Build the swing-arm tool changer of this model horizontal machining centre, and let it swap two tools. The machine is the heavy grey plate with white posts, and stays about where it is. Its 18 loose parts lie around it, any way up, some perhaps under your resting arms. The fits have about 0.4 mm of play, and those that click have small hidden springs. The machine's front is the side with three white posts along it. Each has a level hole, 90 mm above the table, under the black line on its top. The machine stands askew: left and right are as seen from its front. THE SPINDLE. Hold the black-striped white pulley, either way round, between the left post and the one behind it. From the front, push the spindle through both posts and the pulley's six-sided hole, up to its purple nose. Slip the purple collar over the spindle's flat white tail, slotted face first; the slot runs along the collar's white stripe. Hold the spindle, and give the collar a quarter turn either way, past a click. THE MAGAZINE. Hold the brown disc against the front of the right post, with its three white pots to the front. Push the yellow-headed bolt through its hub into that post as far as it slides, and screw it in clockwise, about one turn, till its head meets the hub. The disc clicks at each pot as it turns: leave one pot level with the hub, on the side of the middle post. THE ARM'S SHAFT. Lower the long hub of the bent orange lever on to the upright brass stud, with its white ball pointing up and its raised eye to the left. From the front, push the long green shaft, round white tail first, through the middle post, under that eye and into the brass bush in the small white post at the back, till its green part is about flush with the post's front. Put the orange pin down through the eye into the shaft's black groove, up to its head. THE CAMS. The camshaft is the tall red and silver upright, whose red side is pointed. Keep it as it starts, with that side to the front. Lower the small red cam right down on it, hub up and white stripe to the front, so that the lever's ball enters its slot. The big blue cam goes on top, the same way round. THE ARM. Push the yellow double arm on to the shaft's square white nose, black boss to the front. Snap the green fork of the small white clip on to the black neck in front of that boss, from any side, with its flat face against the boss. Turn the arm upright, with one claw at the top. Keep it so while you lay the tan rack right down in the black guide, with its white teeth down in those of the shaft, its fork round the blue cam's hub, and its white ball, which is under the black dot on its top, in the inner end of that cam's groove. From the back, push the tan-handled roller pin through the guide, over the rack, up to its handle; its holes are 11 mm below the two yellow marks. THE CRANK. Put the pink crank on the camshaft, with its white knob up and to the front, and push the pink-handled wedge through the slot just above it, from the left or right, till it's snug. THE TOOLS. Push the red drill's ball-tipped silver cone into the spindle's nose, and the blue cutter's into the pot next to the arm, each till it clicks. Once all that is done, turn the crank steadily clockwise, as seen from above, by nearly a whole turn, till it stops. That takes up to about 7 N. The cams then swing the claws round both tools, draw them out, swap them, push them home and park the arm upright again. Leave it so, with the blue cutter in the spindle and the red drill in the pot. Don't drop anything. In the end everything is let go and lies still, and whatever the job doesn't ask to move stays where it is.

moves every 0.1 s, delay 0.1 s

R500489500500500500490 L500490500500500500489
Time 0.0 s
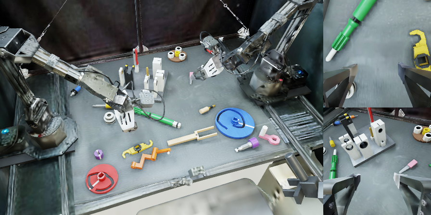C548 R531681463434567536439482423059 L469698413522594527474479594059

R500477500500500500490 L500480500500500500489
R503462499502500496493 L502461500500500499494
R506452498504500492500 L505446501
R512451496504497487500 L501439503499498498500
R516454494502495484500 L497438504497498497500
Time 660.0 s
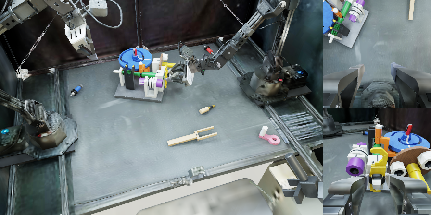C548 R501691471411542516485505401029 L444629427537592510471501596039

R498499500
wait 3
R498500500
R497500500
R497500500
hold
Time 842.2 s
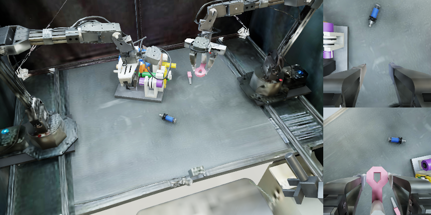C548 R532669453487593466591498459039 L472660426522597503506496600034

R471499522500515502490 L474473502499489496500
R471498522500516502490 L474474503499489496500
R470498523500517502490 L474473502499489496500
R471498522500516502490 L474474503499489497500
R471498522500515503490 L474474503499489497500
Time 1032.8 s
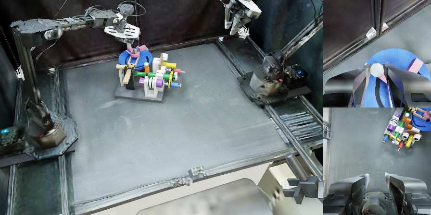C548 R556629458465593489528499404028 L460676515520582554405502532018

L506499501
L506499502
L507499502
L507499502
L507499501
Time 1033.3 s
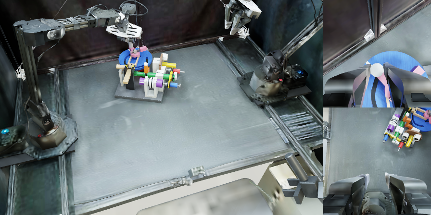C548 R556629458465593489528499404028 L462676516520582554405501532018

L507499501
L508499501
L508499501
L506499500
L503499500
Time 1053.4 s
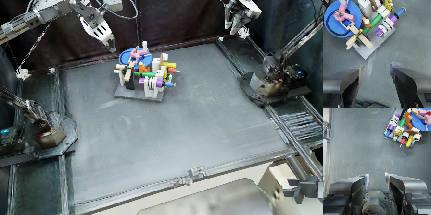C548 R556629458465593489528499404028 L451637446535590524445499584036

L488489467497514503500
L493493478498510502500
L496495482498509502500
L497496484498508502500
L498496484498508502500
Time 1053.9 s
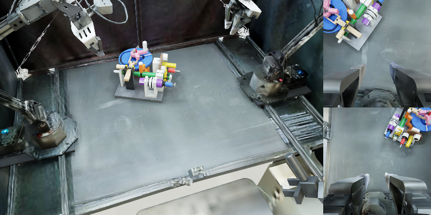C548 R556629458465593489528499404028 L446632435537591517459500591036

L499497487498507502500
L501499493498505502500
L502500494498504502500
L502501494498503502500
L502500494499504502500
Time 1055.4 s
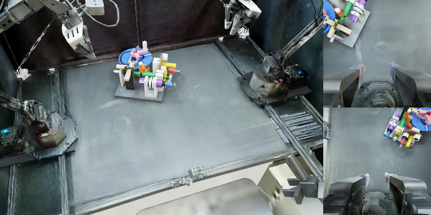C548 R556629458465593489528499404028 L443628427538592511470501595036

L506504501
L505505501
L506504501
L505504501
L506504501
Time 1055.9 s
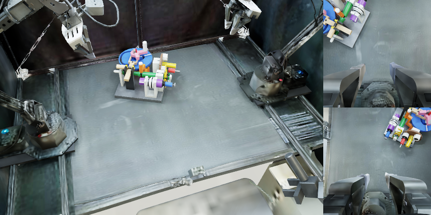C548 R556629458465593489528499404028 L443628427538592511470501596036

L506504501
L506504501
L506504501
L506504501
L506505501
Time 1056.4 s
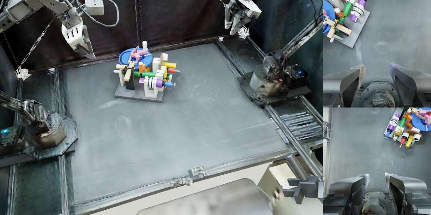C548 R556629458465593489528499404028 L443628427538592511470501596036

L506504501
L506504501
L506504501
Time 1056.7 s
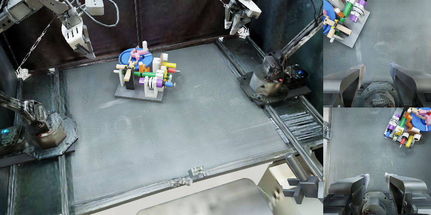C548 R556629458465593489528499404028 L443628427538592511470501596036

L506505501
L506505501
L506504501
L506504501
L506504501
L506505501
L506505501
L506504501
L506504501
L506505501
L506505501
L506504501
L506504501
L506504501
L506505501
L506505501
L506504501
L506504501
L506505501
done
